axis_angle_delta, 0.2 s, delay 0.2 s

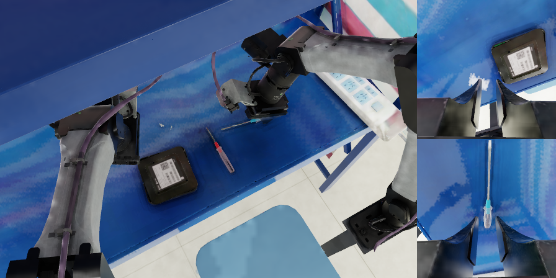R 337 -175 27, 4 36 -93, 99 -16 -2, 28. L 352 156 106, 29 -16 -94, -49 -87 0, 23. Camera 14 144 841, 37 -20 -91, -47 -88 0

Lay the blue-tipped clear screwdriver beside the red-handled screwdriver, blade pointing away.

right position: 0.2 0.1 -1.2; rotation: -0.01 -0.02 -1.00 1.8; gripper: 2.9
left position: 0.0 0.0 0.0; gripper: 2.4
